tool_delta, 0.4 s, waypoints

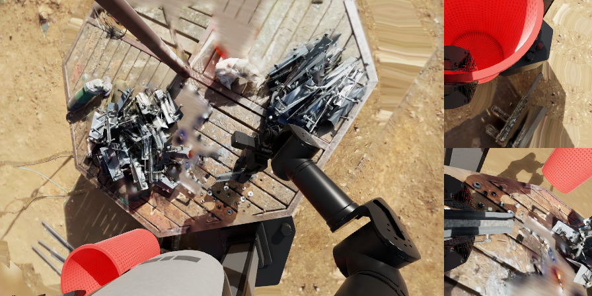R -146 797 -61, -64 60 -48, -13 53 84, 38. L -665 605 -471, 33 92 -20, -86 21 -46, 8. Camera 850, -24 97 6, 97 25 0

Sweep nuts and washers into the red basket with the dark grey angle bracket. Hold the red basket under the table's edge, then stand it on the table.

R500501500500500500462 L505546542500501496492
